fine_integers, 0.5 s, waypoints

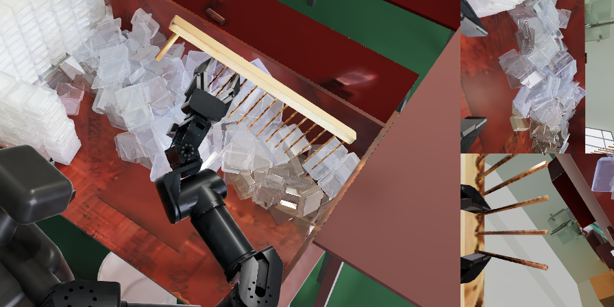R 565 -37 524, 92 30 26, -39 76 51, 61. L 248 233 152, 94 -14 -31, -15 -99 -1, 107. Camera -42 -631 1457, 41 38 -83, 69 -73 0
56501,-3721,52445,1639,13401,7465,6070,24772,23298,15195,24776,-1988,17932,10660

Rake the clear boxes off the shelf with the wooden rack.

47560,940,41703,772,18265,4696,1942,24772,23299,15195,24776,-1988,17932,10660
